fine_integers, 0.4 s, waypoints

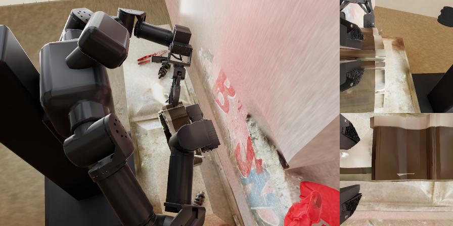R 327 -136 162, -1 34 -94, 100 1 -1, 60. L 302 50 235, -38 -70 -60, -1 65 -76, 21. Camera 96 -525 1048, 18 54 -82, 95 -32 0
32705,-13615,16186,-20203,-20382,-3415,5990,30153,5018,23540,-2145,-25212,11564,2101

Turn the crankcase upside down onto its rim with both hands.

32079,-13340,18832,-20480,-21320,-5320,1927,28745,5284,25376,-3201,-26719,11739,0
